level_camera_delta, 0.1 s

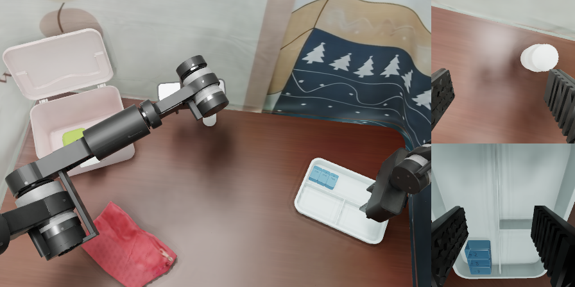R 354 971 355, -12 99 6, -44 0 -90, 46. L -59 931 581, -5 95 29, 99 2 10, 65. Camera 1045, 0 89 46, 100 0 0

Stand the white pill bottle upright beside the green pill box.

R500500502500500500499 L533513511506505499499
